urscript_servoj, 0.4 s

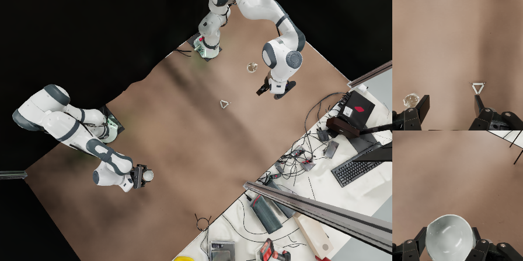R joints -12 -12 18 -154 72 153 -103, 471 -453 178, 39 41 -82, 70 -71 -2, 67. L joints 7 4 -22 -93 4 95 -16, 557 396 404, -4 4 -100, -1 -100 -4, 69. Camera 622 -183 1445, -13 12 -98, 66 75 0
servoj([-0.2164, -0.2174, 0.3116, -2.6935, 1.2544, 2.6710, -1.8037]) # right
rq_move(60) # right
servoj([0.1155, 0.0775, -0.3923, -1.6310, 0.0618, 1.6601, -0.2742]) # left
rq_move(54) # left

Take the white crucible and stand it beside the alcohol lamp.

servoj([-0.1244, -0.2116, 0.4193, -2.6687, 1.2964, 2.7345, -1.7308]) # right
rq_move(177) # right
servoj([0.0920, 0.0414, -0.4183, -1.7521, -0.0558, 1.7726, -0.2715]) # left
rq_move(167) # left
